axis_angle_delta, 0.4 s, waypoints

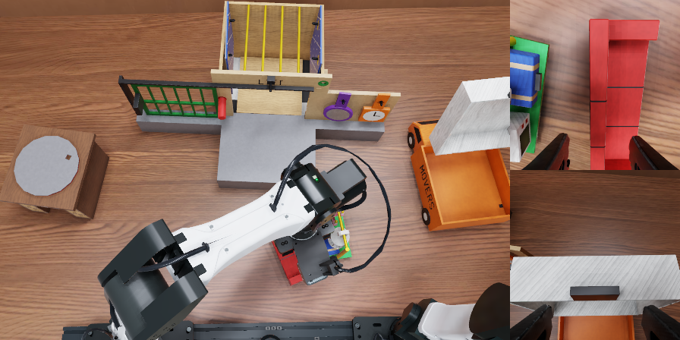R 340 -392 331, 64 5 -77, 9 -100 0, 59. L 178 -48 81, -8 -2 -100, -36 93 1, 36. Camera 32 31 893, 33 0 -94, -2 -100 0

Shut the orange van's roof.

right position: 1.0 0.2 -1.1; gripper: 6.0
left position: 0.0 0.0 0.0
